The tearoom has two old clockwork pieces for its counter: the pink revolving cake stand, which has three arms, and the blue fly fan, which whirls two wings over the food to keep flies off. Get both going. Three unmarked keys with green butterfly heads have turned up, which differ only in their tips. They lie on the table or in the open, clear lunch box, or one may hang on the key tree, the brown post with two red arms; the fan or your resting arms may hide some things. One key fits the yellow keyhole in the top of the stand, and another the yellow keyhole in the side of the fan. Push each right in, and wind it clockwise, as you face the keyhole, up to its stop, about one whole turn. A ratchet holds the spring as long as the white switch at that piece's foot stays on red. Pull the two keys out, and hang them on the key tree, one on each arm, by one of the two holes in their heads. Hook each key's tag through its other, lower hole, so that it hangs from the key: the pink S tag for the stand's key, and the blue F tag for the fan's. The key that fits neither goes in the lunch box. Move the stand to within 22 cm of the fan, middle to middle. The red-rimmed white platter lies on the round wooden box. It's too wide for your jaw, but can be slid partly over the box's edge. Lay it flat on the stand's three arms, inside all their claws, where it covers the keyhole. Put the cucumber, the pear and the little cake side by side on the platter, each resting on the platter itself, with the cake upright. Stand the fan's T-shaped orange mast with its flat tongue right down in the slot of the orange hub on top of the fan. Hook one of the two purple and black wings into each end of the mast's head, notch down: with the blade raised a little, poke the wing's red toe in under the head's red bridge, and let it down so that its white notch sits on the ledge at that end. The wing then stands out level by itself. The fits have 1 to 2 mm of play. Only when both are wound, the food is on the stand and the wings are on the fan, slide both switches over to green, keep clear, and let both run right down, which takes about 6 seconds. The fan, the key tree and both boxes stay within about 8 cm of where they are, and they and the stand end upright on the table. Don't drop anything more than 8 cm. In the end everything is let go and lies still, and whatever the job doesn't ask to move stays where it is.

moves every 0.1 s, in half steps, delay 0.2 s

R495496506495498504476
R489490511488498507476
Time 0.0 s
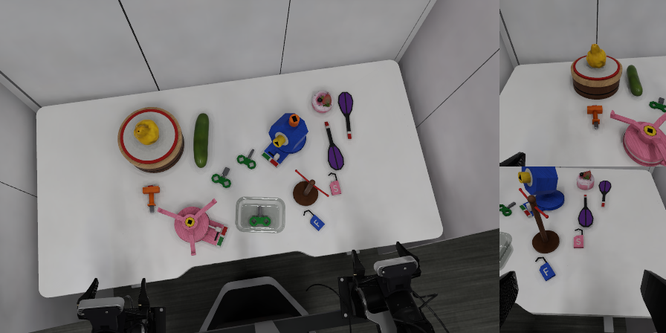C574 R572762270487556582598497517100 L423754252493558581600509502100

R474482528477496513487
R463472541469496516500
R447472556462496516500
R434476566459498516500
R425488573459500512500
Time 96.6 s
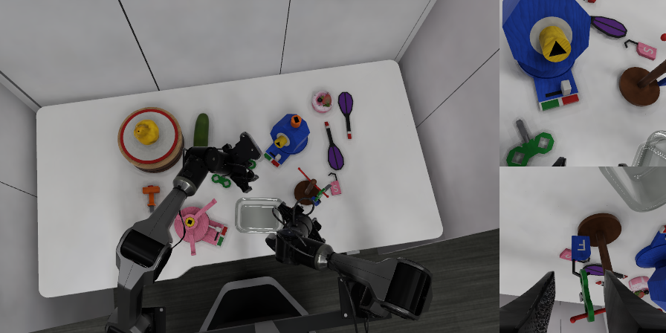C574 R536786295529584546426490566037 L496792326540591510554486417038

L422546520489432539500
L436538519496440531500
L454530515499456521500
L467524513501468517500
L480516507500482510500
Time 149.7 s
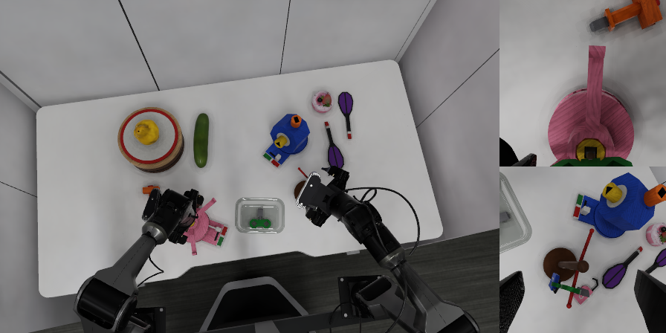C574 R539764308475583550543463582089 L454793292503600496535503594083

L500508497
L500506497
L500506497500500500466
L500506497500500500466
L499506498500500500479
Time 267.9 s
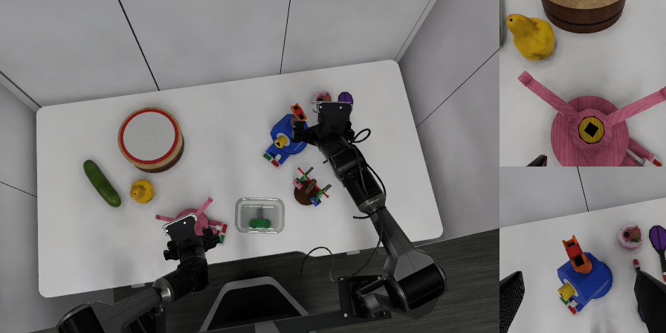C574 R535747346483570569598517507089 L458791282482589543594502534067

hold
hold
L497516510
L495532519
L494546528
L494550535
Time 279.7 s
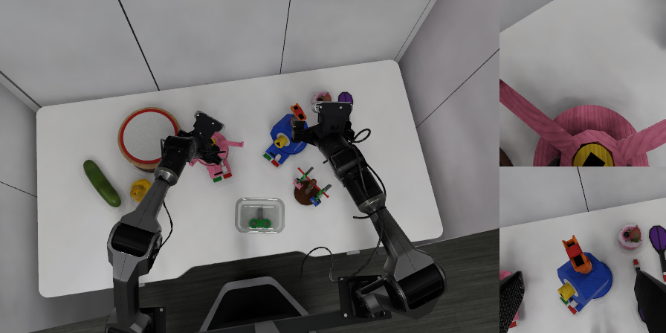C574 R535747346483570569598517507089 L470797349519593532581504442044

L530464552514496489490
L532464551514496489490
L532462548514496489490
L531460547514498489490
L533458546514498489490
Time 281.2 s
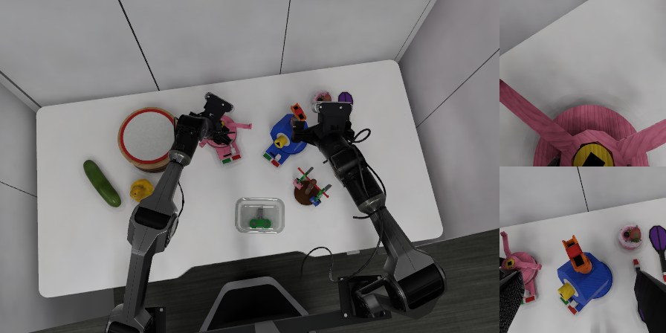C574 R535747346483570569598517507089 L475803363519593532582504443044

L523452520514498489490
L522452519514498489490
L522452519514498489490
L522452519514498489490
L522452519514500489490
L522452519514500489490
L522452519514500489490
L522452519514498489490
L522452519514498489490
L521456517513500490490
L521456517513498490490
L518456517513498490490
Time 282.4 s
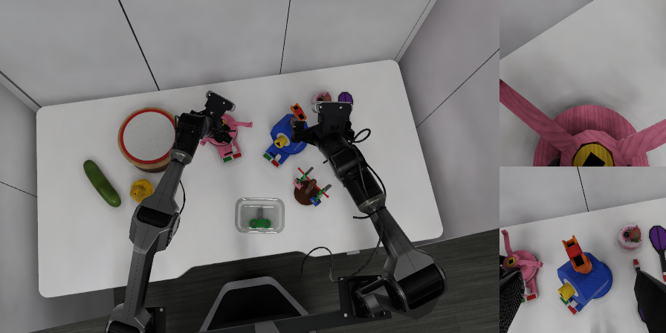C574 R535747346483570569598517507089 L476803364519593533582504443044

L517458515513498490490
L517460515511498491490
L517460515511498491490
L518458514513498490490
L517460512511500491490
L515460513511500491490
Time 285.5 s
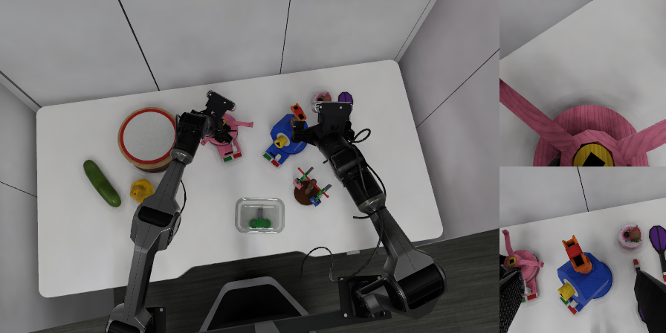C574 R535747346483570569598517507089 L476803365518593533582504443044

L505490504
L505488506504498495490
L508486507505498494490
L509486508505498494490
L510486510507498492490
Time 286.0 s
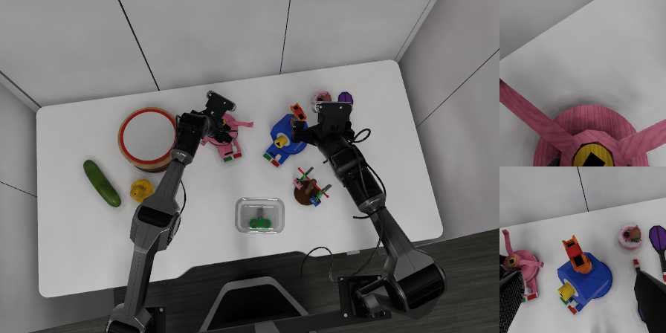C574 R535747346483570569598517507089 L476803364518593533582504443044

L513486513507498492490
L514484515508498491490
L517484515510498490490
L518484517510498490490
L518484517510498490490
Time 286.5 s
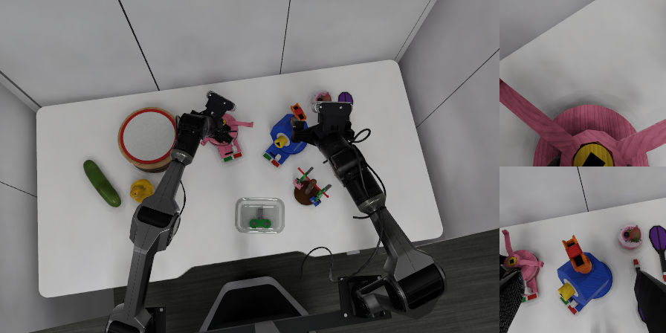C574 R535747346483570569598517507089 L477803365519592534582504443044

L517482515510500490490
L519482515510500490490
L517482515508500491490
L514482512507500492490
L514482512507500492490
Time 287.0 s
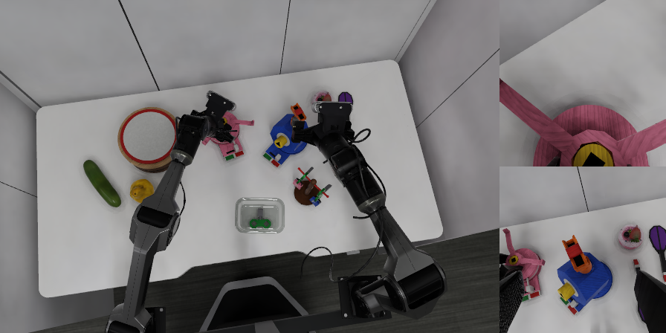C574 R535747346483570569598517507089 L477803366521591536583504444044

L514482512507500492490
L514480512507500492490
L514480512507500492490
L514482512507500492490
L514482512508500494490
L514482512508500494490
L514482512507500492490
L514482512507500492490
L514482512508500494490
L514480512508500494490
L514482512507500492490
L514482512507500492490
L514482512508500494490
L514482512508500494490
L516480511507500492490
L517480512507500492490
L517480512508500494490
L519480511508500494490
L519478511507500492490
L520478513507500492490
L520478513508500494490
L521478511506500495490
L520478510505500494490
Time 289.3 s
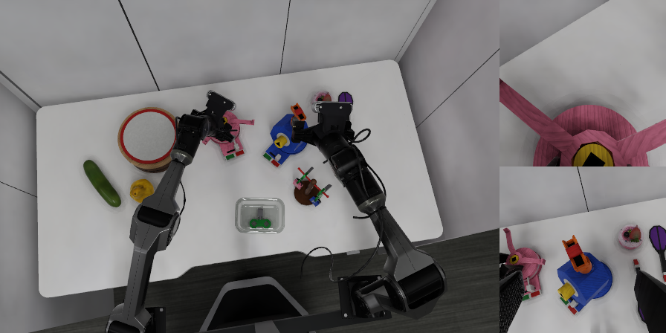C574 R535747346483570569598517507089 L478803366521591536583503444044

L522478509505500494490
L519478508506500495490
L519478508506500495490
L519478508508500494490
L518478507508500494490
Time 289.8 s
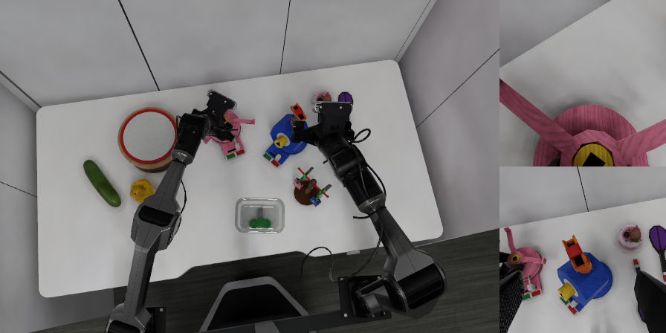C574 R535747346483570569598517507089 L478803367521591536583503444044

L518478507505500494490
L518478507505500494490
L516478508506500495490
L516478508506500495490
L518478507505500494490
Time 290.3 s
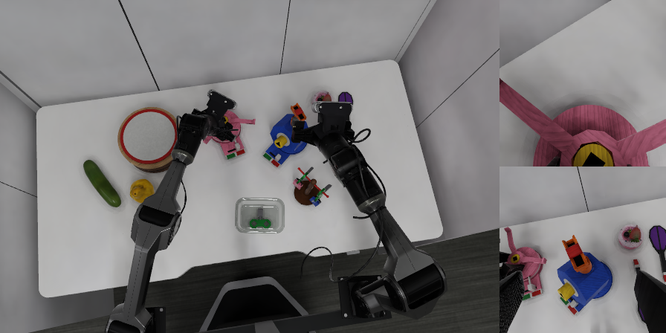C574 R535747346483570569598517507089 L478803367521591536583503444044

L516478508505500494490
L518478507506500495490
L516478508506500495490
L518478507505500494490
L516478508505500494490
L516478508506500495490
L518478507506500495490
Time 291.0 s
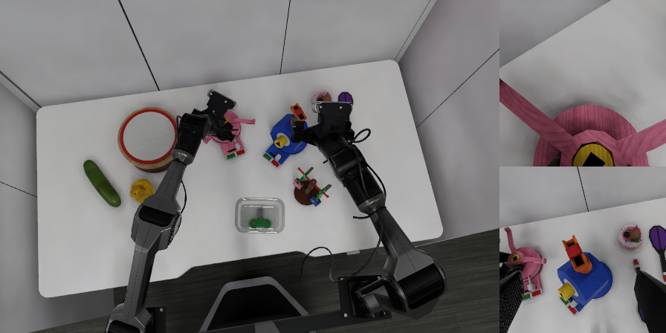C574 R535747346483570569598517507089 L478803367521591536583503444044

L516478508508500494490
L516478508508500494490
L516478508506500495490
L516478508505500494490
L518478507505500494490
L516478508506500495490
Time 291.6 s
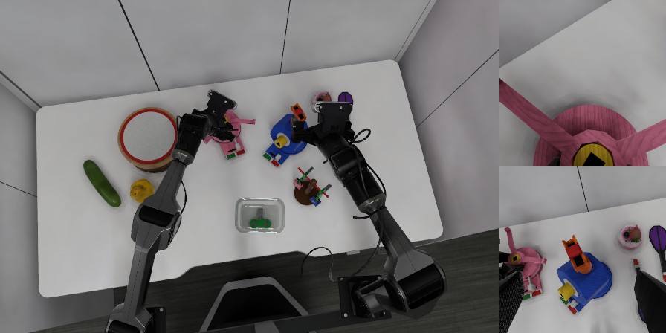C574 R535747346483570569598517507089 L478803367521591536583503444044

L516478508506500495490
L519478508505500494490
L520478507505500494490
L522476509508500494490
L522478509508500494490
L523478507508500494490
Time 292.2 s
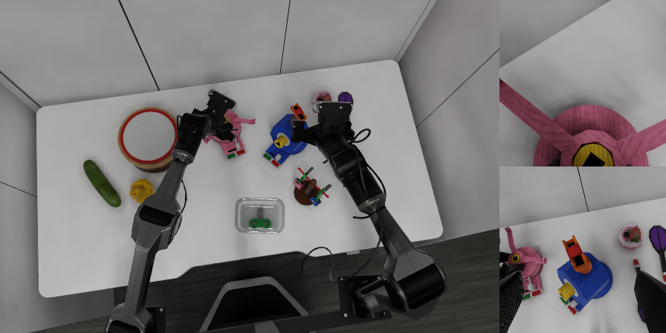C574 R535747346483570569598517507089 L478803367521591536583503444044

L525478509508500494490
L525478509505500494490
L525478509505500494490
L523478507506500495490
L519478505506500495490
L518478507506500495490
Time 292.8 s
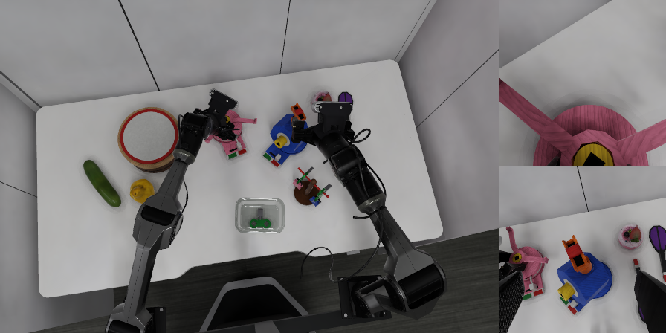C574 R535747346483570569598517507089 L479803367521591536583503444044

L518478507506500495490
L516480505506500495490
L516482505506500495490
L515484503506500495490
L514486505505500494490
L512490503506500495490
L512492503506500495490
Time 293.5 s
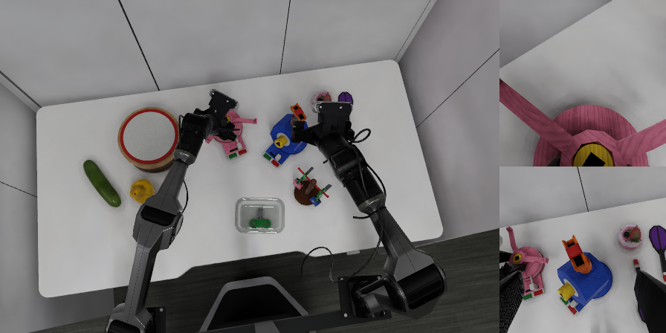C574 R535747346483570569598517507089 L480803367521591537583503444044

L510494503505500494490
L510496503504500495490
L507498502
L506500501
L504506502
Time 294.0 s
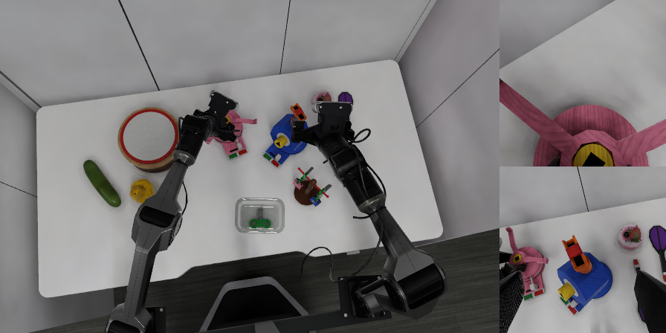C574 R535747346483570569598517507089 L479804367521590538583504444044

L504510502
L504514502
L504520502
L504520502
L504524502
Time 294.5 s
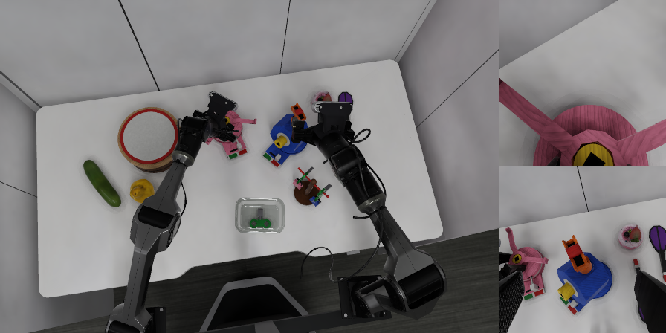C574 R535747346483570569598517507089 L479804367523589539583503445044

L502530503
L505530504
L505528504
L505528504
L505528504
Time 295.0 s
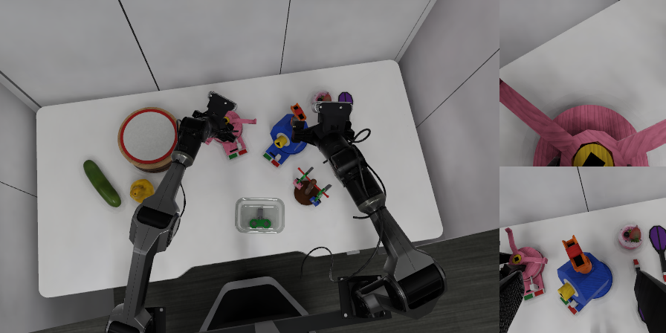C574 R535747346483570569598517507089 L479804367523589539583502445044

L502528503
L502526503
L504524502
L504524502
L504524502
L504524502
L504524502
L504524502
L502522503
L504522502
L502522503
L502522503
L504522502
L504522502
L502522503
L504522502
L504522502
L502522503
L502522503
L504522502
L504522502
L503514500
L503504500
L503506500501502502518
L503508500500502500518
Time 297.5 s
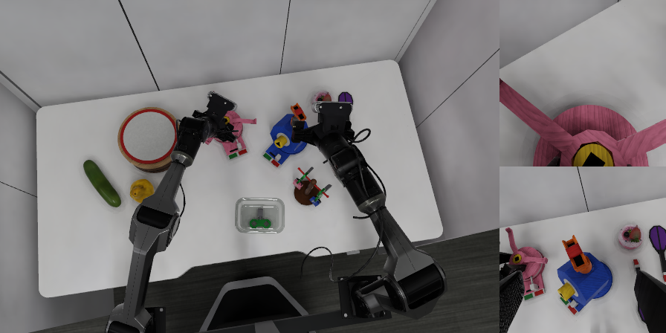C574 R535747346483570569598517507089 L479804367524589539583502445044

L502508499498500501514
L500512487492500503500
L499512486491500502500
L501510484491500502500
L499510486491500502500
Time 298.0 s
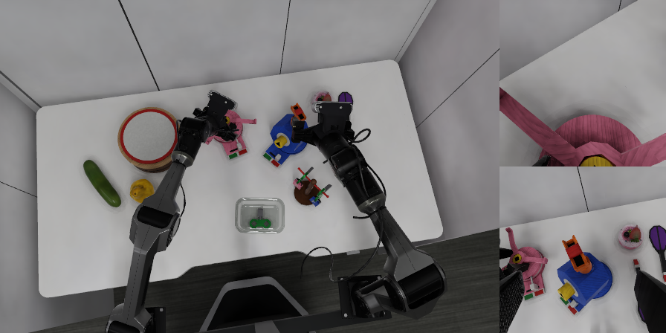C574 R535747346483570569598517507089 L480804369524587543583504444061

L496500478491500502500
L492488473491500502500
L488476469491500502500
L486464465491500502500
L484460467491500502500
L482462466491500502500
L483472468490500503500
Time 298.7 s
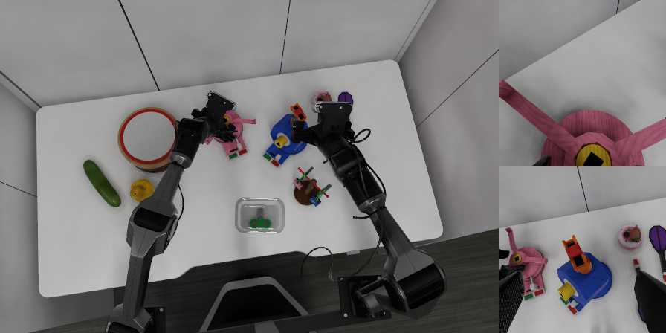C574 R535747346483570569598517507089 L479798367524587544583504444061

L483482468488500501500
L485496471487500503500
L488506474487500503500
L492510476487500503500
L492510476487500503500
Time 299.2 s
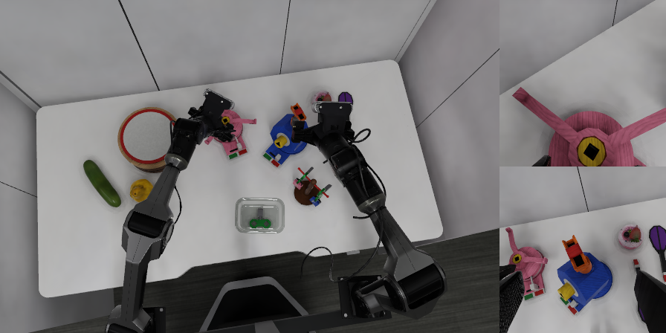C574 R535747346483570569598517507089 L478792365525586544583505444061

L490508477487500503500
L490508477487500503500
L490508477487500503500
L491508479488500501500
L491508479488500501500
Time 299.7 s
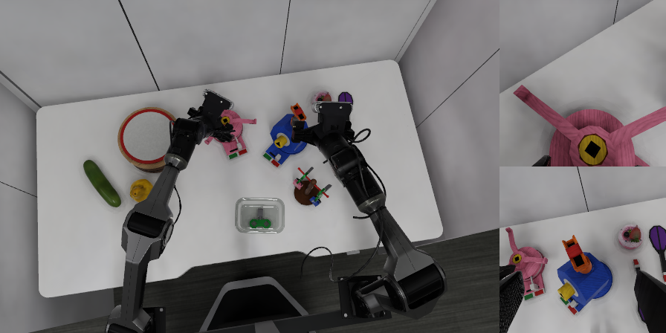C574 R535747346483570569598517507089 L478793365524586544583505444061

L491508479488500501500
L493506480488500501500
L493504480488500501500
L493504480488500501500
L493504480488500501500
L493504480488500501500
L494504482490500500500
L495502484493500500500
L497500490
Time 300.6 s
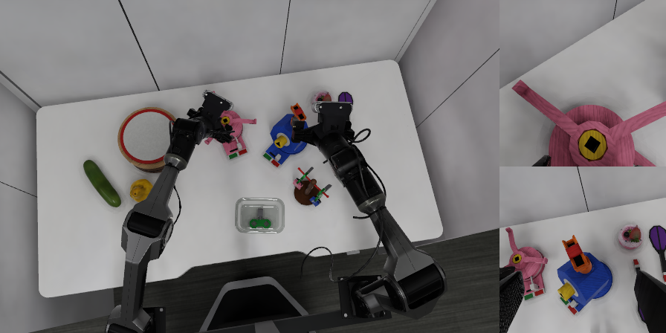C574 R535747346483570569598517507089 L477794363524588541583504444061

L498502491
L500504493
L500504493
L500506493
L498506494
L498504494
L498504494
L500504493
L500504493
L482498493494500499460
L464488495495502496460
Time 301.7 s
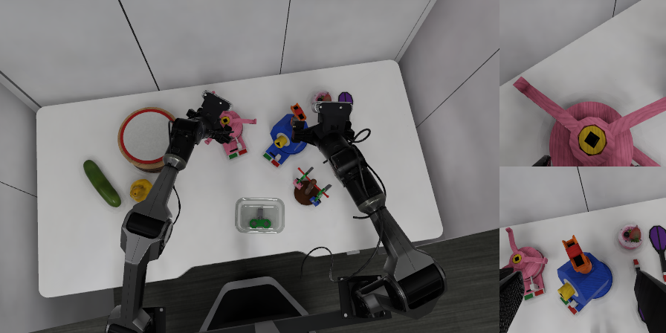C574 R535747346483570569598517507089 L477793363524588541583504444054

L429478499497504492460
L398470508499506488472
L373470515502504486486
L362472518505504484500
L358474516508504484500
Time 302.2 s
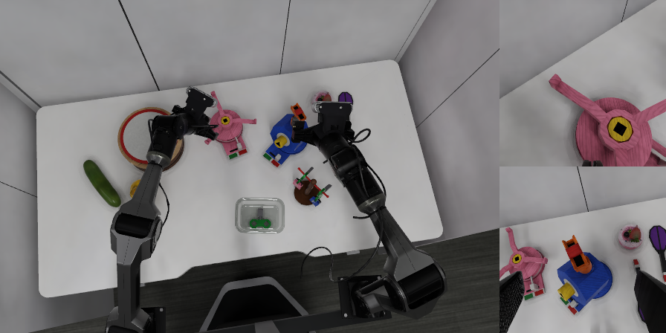C574 R535747346483570569598517507089 L459787367530585543582500442000

L359474513512504486500
L360478504516506488500
L360480502520506493500
L371494496518508497500
L380508491514508502500
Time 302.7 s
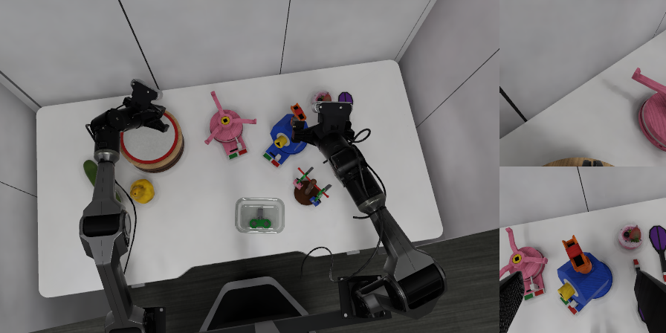C574 R535747346483570569598517507089 L430782371536577552582501442000

L406524489510506503500
L423538488505506504500
L451544489
L468546492498504501500
L488546491
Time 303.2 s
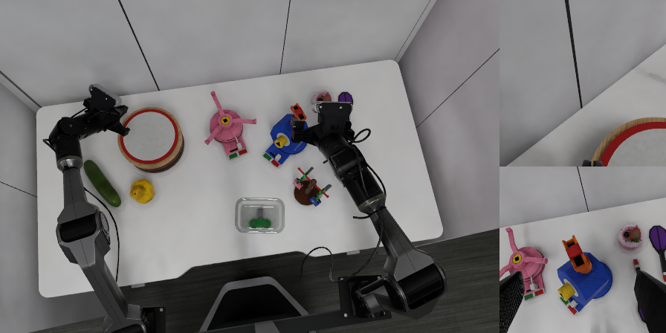C574 R535747346483570569598517507089 L407783370534573559580511441000

L500546493
L504544495496500495500
L505542496496500495500
L505532496496500495500
L505524496496500495500
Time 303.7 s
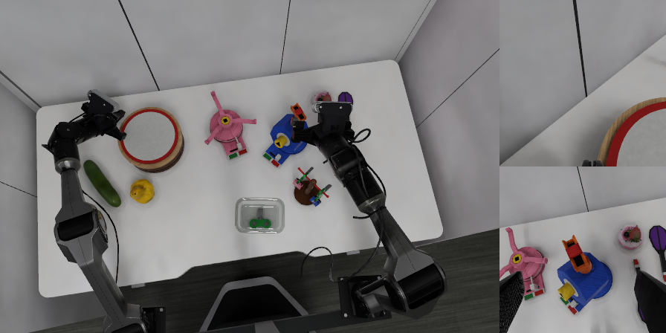C574 R535747346483570569598517507089 L406789370534573559579512440000

L506518495496500495500
L505514494495500494500
L505516494495500494500
L505514494495500494500
L505514494496500495500
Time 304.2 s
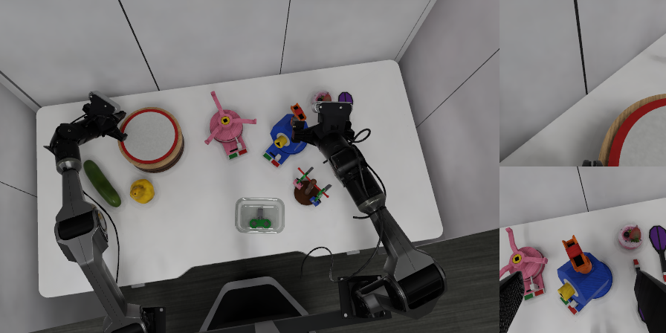C574 R535747346483570569598517507089 L406791370534573559579512440000

L508514494496500495500
L505514494496500495500
L506512495496500495500
L506510495496502495500
L506510495496500495500
L506510495496500495500
L506510495496500495500
L506510495496500495500
L506510495496500495500
L506510495496502495500
L505510494496502495500
L506510495
L504508495
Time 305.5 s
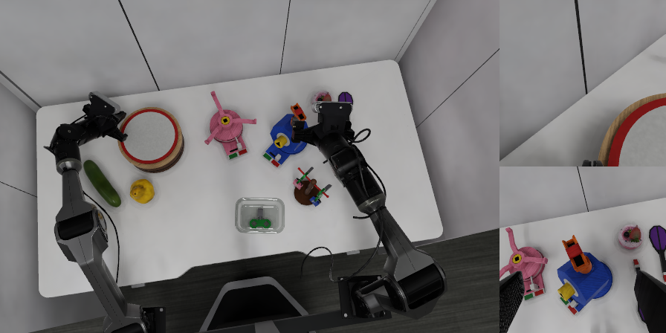C574 R535747346483570569598517507089 L406791370535573559579511440000

L502506496
L502506496
L503506498
L503506498
L505506496
L505504496
L503502498
L505502496
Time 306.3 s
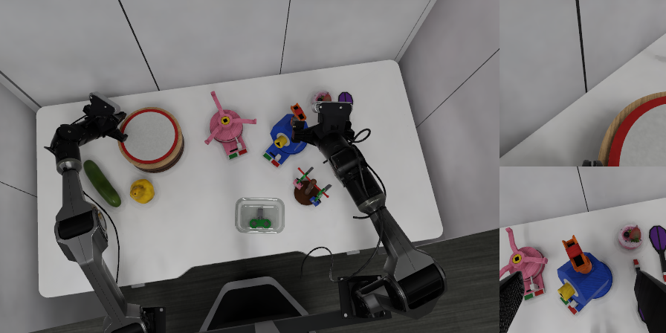C574 R535747346483570569598517507089 L406792370535573559580511440000

L505502496
L503502498
L503502498
L503508498
L502512496
L502516496
L502518496
L502522496496500498500
L501522494
L501520494
L500520497
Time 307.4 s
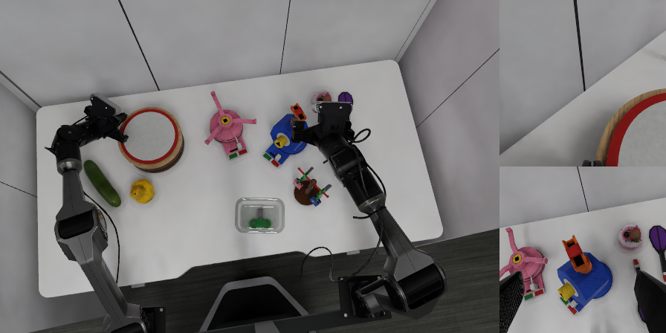C574 R535747346483570569598517507089 L406794369535573558579510440000

L500516497
L500512497
L505510494
L510510490
L515512486
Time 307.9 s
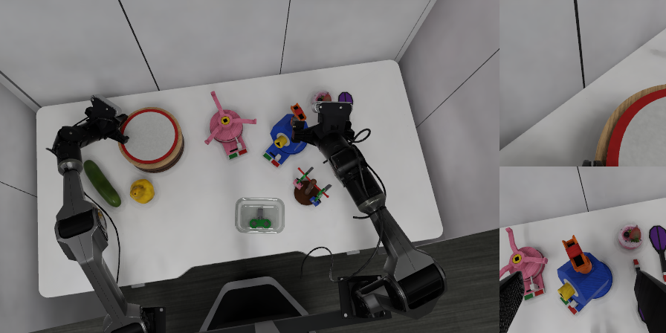C574 R535747346483570569598517507089 L406795369535573559579510440000

L519512485
L521512484
L522512483
L527512482496504498500
L529510482496504498500
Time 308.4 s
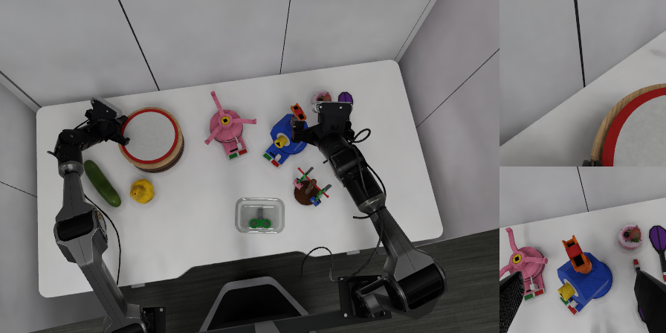C574 R535747346483570569598517507089 L406795368534572560581511442000

L533512480495504496500
L534512482496504498500
L535512480496504498500
L535512480496506498500
L537512479496506498500
